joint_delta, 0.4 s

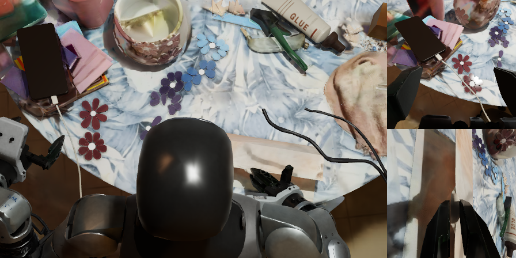R joints 46 -30 -6 -44 -39 -25 32, 113 -117 78, 57 55 -60, 76 -8 65, 9. L joints 15 40 76 -52 -14 78 -84, 157 284 188, 76 -28 -58, -35 -94 -1, 82. Camera -26 -2 1053, 23 1 -97, 5 -100 0

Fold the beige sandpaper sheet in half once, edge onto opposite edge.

R507560543629352392361491
